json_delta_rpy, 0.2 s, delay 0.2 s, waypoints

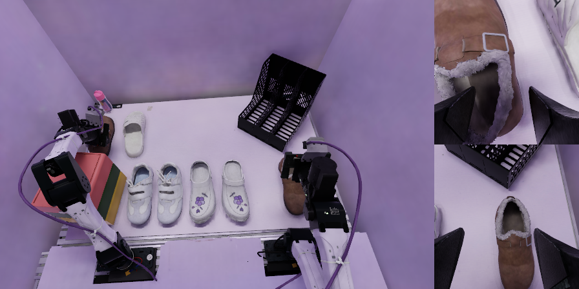R 243 -323 230, 91 -8 -40, -8 -100 1, 82. L 501 477 73, 66 -5 -75, -22 -97 -13, 64. Camera -100 -49 924, 53 0 -85, -5 -100 -3

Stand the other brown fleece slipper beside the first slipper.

{"right": {"position": {"x": 0.0, "y": -0.1, "z": 0.1}, "rotation": {"roll": -0.3, "pitch": -0.1, "yaw": -0.1}}, "left": {"position": {"x": 2.8, "y": -7.1, "z": -9.9}, "rotation": {"roll": -1.0, "pitch": 0.0, "yaw": -0.5}, "grip": 0.28}}
